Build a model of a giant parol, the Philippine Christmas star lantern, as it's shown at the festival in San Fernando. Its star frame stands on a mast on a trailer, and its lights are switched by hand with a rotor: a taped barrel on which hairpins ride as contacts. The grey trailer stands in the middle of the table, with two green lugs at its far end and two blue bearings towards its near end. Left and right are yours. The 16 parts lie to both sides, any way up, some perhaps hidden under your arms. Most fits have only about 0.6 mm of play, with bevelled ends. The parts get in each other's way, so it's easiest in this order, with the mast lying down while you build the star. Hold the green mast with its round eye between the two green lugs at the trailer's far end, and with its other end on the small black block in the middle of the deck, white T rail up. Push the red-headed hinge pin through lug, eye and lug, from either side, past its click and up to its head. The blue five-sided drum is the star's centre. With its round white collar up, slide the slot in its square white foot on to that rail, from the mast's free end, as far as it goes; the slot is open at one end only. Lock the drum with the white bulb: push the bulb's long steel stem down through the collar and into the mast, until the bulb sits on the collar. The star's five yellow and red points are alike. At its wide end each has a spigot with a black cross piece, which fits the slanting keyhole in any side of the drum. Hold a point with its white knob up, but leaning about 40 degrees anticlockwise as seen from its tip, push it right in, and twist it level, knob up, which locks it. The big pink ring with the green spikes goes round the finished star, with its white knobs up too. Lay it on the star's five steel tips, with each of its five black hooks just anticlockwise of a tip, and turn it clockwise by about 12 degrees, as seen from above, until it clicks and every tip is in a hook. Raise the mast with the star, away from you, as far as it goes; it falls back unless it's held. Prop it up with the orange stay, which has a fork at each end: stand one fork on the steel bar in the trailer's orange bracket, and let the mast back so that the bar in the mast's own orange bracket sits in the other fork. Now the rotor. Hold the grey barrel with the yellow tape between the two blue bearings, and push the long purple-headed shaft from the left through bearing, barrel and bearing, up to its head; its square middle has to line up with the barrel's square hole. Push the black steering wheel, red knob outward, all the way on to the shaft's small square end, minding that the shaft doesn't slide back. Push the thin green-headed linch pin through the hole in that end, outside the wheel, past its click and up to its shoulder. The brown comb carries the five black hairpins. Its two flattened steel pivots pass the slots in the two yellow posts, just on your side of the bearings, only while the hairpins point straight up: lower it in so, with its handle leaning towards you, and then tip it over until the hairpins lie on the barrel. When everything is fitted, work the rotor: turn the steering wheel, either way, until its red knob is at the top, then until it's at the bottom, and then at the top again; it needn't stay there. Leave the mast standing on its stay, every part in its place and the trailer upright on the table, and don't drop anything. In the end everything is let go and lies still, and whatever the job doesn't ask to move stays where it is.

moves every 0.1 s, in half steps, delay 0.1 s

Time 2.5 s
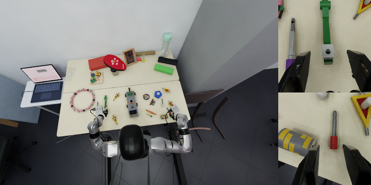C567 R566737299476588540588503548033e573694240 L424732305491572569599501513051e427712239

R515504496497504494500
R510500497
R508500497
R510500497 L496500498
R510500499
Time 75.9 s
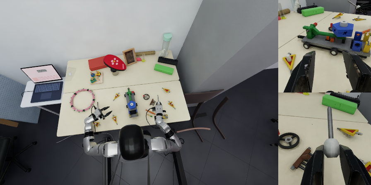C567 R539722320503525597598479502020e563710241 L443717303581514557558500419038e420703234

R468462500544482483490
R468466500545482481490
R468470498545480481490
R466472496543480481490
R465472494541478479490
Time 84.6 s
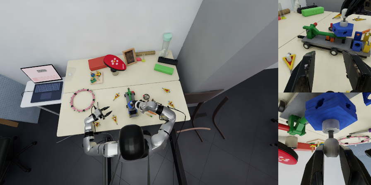C567 R482716315440572535449499414020e550685284 L443717303581514557558500419038e420703234

R498516500
R500514500
R500512500
R498510500
R498506500
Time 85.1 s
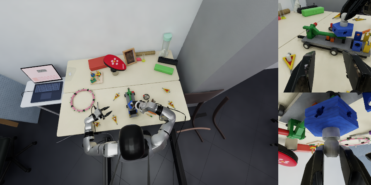C567 R482719315440572535449499414020e550686284 L443717303581514557558500419038e420703234

R498504498
R500504498
R500504498
R500504498
R500504498
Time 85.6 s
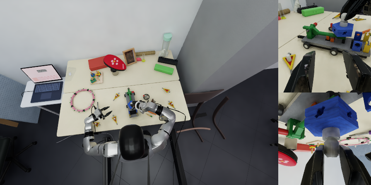C567 R482719315439571535449500414019e550686284 L443717303581514557558500419038e420703234

R500504500
hold
R500504500498500500520
R500504500498500500520
R500502498498500500516
hold
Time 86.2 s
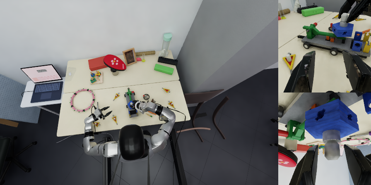C567 R482720315440572535449499414037e550686284 L443717303581514557558500419038e420703234

hold
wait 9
R513488494
R524476487
R526470485495502507500
R522472487488504517500
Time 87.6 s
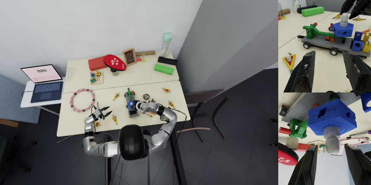C567 R485717314440571535449499414038e552685283 L443717303581514557558500419038e420703234

R517480496482508528500
R510486503479510536500
R507490509479512540500
R508488513479512540500
R512488516479512542500
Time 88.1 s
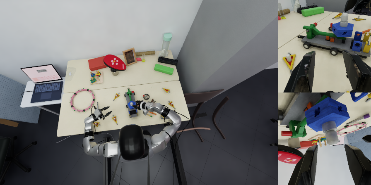C567 R488714313427562530446476419038e559686277 L443717303581514557558500419038e420703234

R512488516479512542500
R516490516481514542500
R516490514481512542500
R520490515481512542500
R520490515481512542500
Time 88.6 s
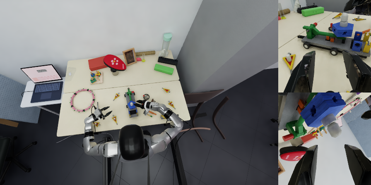C567 R491713316414542529451448430038e562691272 L443717303581514557558500419038e420703234

R523490513479512542500
R525490511479512542500
R525490509479512542500
R527492509481512542500
R527492507481512542500
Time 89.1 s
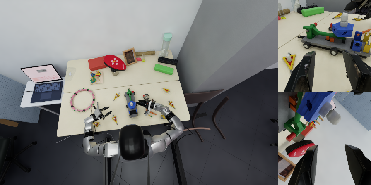C567 R496712318407520532465425444038e564695268 L443717303581514557558500419038e420703234

R531492508479514542500
R531492506477514541500
R533492506477514541500
R536494505477514541500
R538494503477514541500
